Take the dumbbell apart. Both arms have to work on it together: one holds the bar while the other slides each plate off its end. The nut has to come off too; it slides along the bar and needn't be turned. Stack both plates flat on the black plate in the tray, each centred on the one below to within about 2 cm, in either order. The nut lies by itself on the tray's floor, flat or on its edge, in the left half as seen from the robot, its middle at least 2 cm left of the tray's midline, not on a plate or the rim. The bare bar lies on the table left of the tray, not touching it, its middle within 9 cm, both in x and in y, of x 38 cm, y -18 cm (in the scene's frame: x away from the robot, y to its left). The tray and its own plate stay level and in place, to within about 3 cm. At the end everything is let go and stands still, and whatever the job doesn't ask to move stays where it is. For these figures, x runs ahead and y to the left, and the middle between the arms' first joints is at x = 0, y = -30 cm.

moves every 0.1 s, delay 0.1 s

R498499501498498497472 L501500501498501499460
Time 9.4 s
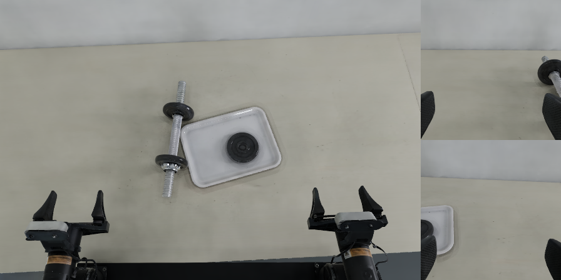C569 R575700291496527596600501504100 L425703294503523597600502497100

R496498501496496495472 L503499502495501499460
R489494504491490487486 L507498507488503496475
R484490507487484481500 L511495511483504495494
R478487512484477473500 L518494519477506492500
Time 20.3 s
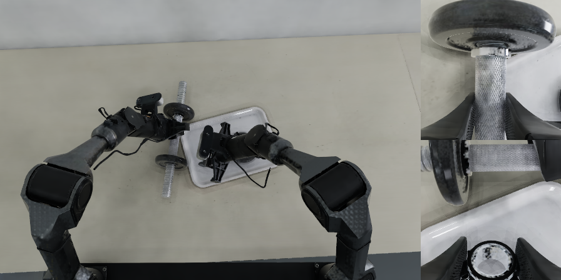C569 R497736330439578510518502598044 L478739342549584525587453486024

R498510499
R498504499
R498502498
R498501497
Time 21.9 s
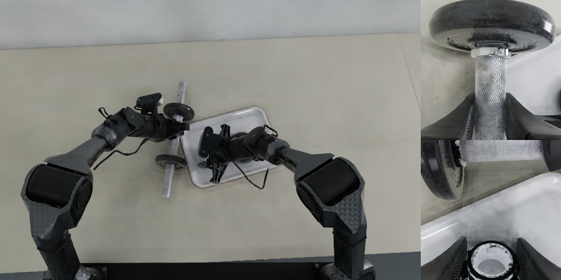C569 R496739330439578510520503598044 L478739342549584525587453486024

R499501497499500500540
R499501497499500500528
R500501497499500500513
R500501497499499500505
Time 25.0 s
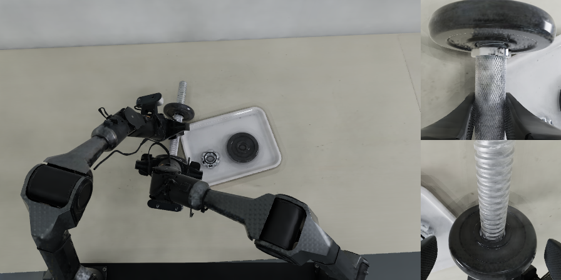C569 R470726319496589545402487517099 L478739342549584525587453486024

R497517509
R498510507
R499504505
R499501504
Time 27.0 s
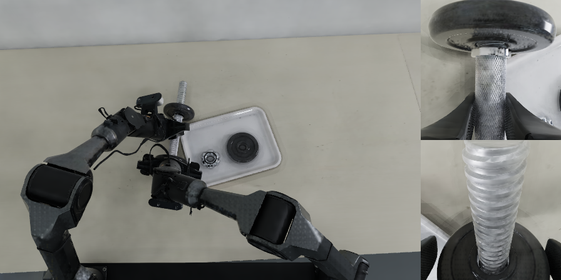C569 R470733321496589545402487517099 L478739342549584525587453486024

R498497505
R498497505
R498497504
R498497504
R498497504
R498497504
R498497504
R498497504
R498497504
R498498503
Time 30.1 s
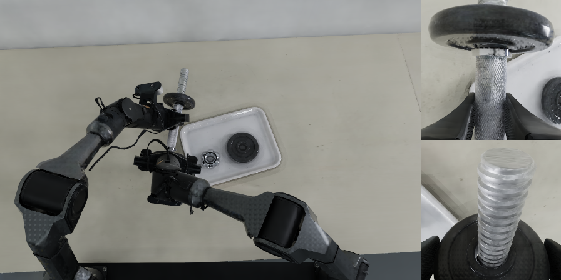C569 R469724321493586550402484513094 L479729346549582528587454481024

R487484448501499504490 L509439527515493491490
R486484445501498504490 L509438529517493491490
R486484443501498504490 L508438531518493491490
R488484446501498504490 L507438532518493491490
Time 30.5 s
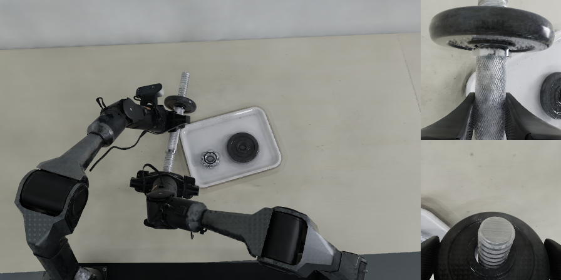C569 R467724307493586550402485513094 L480729344550583525587454482024

R488483449500498504490 L507437533518493491490
R499481460500499504490 L507437534518493491490
R511479473500500504490 L508438533518493491490
R532477487498505509490 L507440530517493491490
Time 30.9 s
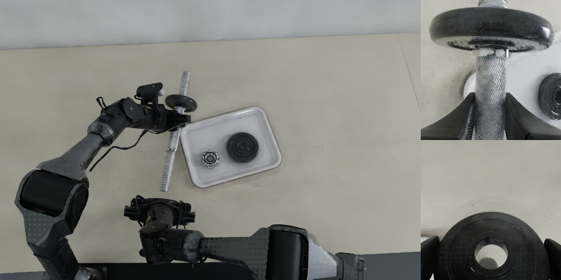C569 R465725292491587549402484510094 L480729344550583526587454481024

R547476496495510514490 L507442528516493491490
R550477505490518525490 L506443526516495492490
R545478512487525533490 L505443526517496493490
R535481521486531539490 L502444524518499494490
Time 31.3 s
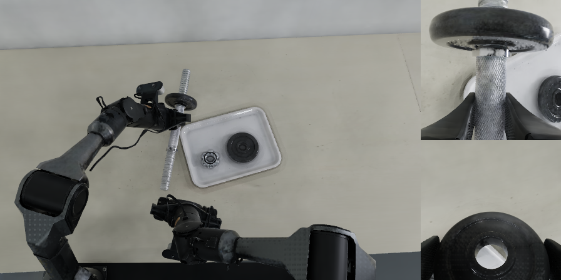C569 R483721290487589543407474525094 L480728345550582527587454480024

R527483526486533540490 L500445523519502495490
R519485531487534540490 L496447520520506497490
R514485534488535540490 L494449518521508498490
R512485537489536541490 L493451516521512500490
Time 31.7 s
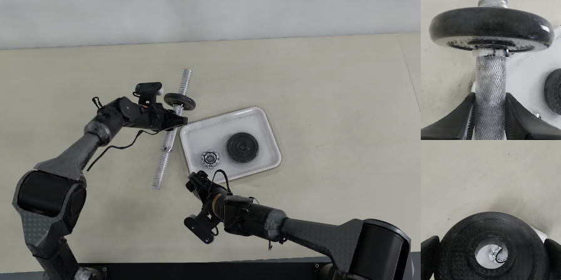C569 R497720301470588538439452563094 L477729345550582527586458469024

R511484538490536542490 L492453514522514501490
R511483539490535542490 L491454513522516502490
R512482540491535542490 L490455513522517502490
R513481542493534543490 L490456512522517503490
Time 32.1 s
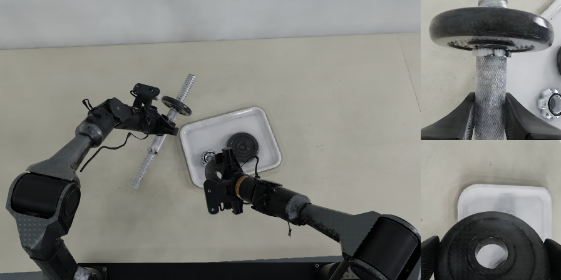C569 R506722313456579542491450586094 L471730343549584523579468447024

R514482544493535543490 L489457512522517503490
R516484545494535544490 L489459511522518504490
R518483547495534545490 L488461510522520504490
R518482546497531543490 L487463509522521505490
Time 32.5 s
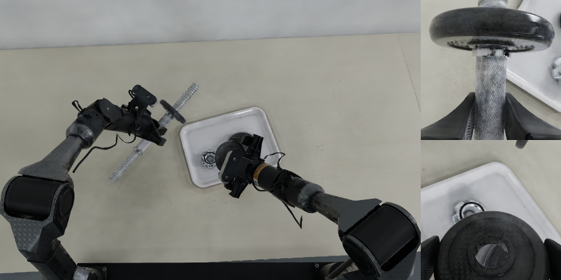C569 R515724325447566553545469584094 L464731341548585520565481426024

R518481546499529542490 L486464508522522506490
R512485537501521532490 L488464509521520505490
R508489529503515523490 L490465509520518504490
R502496518504508514490 L495468512517512501490
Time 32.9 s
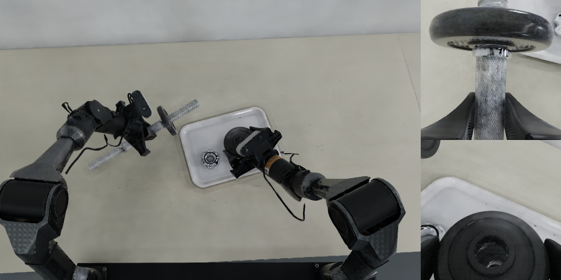C569 R523728335446553565576497565094 L456732339545588518541497409024

R498500513506504509490 L498471513514507499490
R497502509506502506490 L502477514511502497490
R497504506506501504490 L504482515509499496490
R498500504505501503490 L505491512506497496490
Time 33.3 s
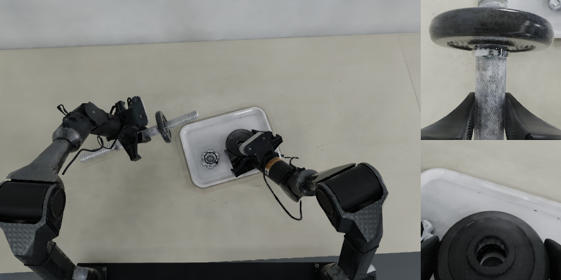C569 R524736336447553566579503562094 L452733338543589516528504404024

R499497503504501503490 L505498509504495496490
R500498500502501502490 L504499506502495496490
R502501498501501501490 L504498504501495496490
R502501498 L504495503500496496490
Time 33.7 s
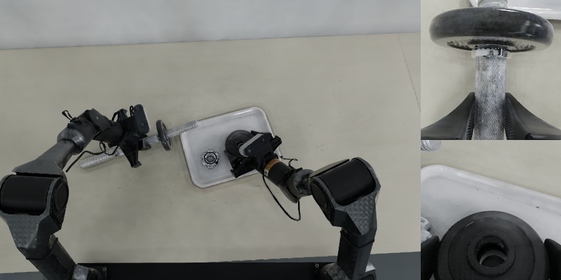C569 R524738337446551567579503561094 L451741335541590512527501404024

R502501498 L504495501499496497490
R502501498 L504499499498496497490
R502501498 L503502497497496497490
R502500498 L503501498497496497490
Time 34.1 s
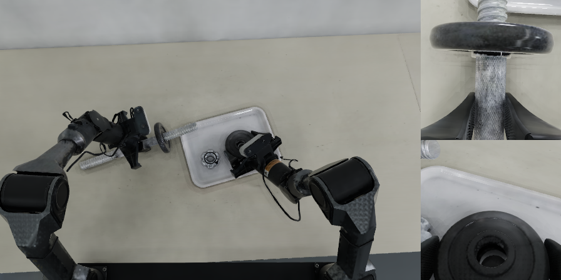C569 R524738337446550567579504561094 L451742334541590512527500404024

R502501498 L504500498498496497490
R502501498 L504500498498496497490
R502500498 L504501498498496497490
R502500498 L504501498498496497490
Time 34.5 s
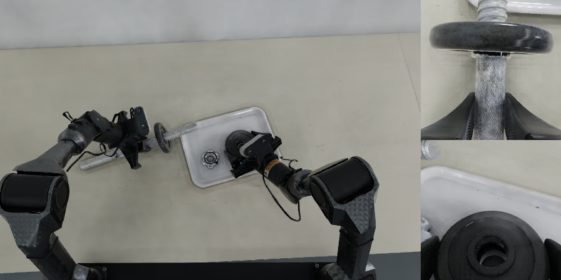C569 R524738337446550567579504561094 L451742334542590512527500404024

R502501498 L504500498498496497490
R502501498 L503500498498496497490
R502501498 L503500498498496497490
R502501498 L504501498497496498490
R502501498 L504501498497496498490
R502501498 L503500498498496497490
R501500498 L502500498498495497490
R501501498 L503501498498496498490
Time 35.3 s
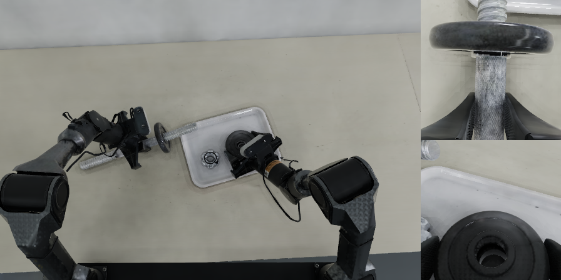C569 R524738337446550568579504561094 L451742334542590512527500404024

L504500498497496498490
L503500498497496497490
R501500499499499499514 L503500498497495497490
R501500499499499499507 L503500498498496498490
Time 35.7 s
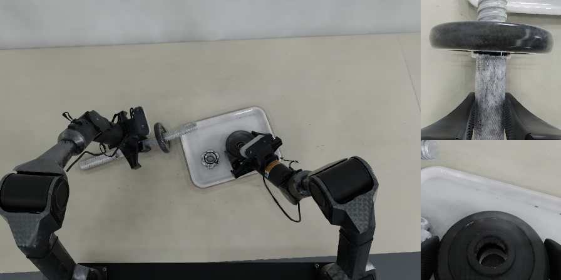C569 R524738336446550568579504561094 L451742334542590512527500404024

R502494496499499499505 L504501498497496498490
R504487494 L503500498497496497490
R505476491500500501500 L503500499497495497490
R506469488 L503500498497496498490
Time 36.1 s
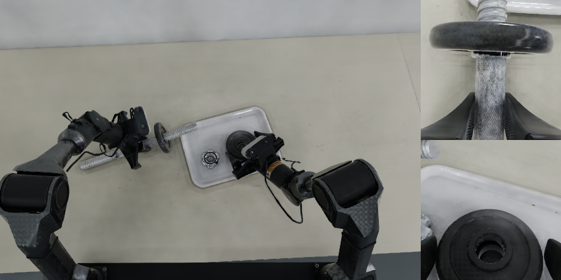C569 R525736335447551568579502561099 L451742334542590512527500404024

R498469490496504506500 L504500498498496498490
R490471493492506509500 L503500498497496497490
R476473497484511515500 L503501498497495497490
R466472501479515520500 L503500498498496498490
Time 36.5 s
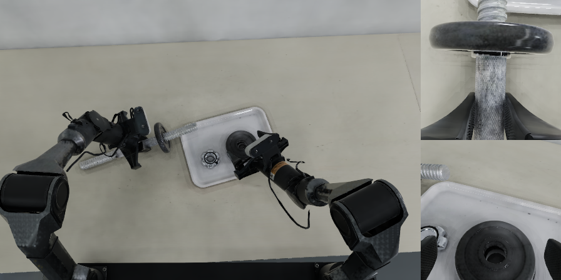C569 R525727332447551568582509557099 L451742334542590512527500404024

R458473504473520524500 L504500498497496498490
R455475505470522525500 L503501498497496497490
R455480503466525525500 L503500498497495497490
R455483502465526524500 L503500498497496498490
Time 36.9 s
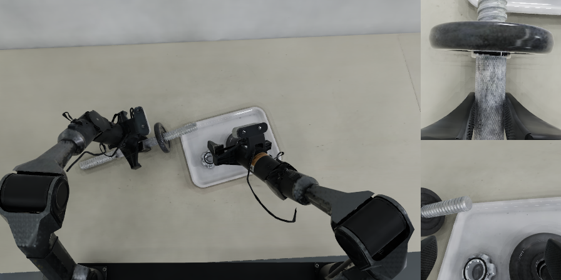C569 R511720332448558563585541532099 L451742334542590512527500404024

R456485501464527522500 L504501498497496498490
R456490500463527521500 L503500498497496497490
R458494499462527519500 L503500498497495497490
R459496499462528517500 L503500498497496498490
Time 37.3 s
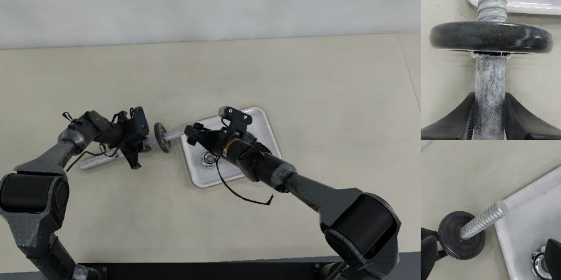C569 R498715333450567555577564492099 L451742334542590512527500404024

R460499498462527515500 L504501498497496498490
R459501497460528514500 L503500498497496497490
R463505496461527512500 L503500498497495497490
R466507496463526510500 L503500498497496498490
